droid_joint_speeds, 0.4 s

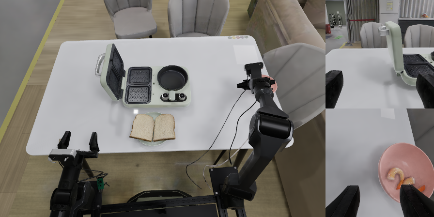R joints -16 106 -74 -14 19 -6, 474 -461 125, 62 -30 -73, -10 -95 30, 42. L joints -1 -1 3 6 3 -5, 184 286 198, 100 -4 -1, -4 -100 -3, 83. Camera -109 -33 884, 51 1 -86, -1 -100 -2

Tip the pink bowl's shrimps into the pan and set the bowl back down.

[-0.04, 0.30, -0.24, 0.08, 0.00, -0.08, 0.50, 0.00, 0.00, 0.00, 0.00, 0.00, 0.00, 0.00]
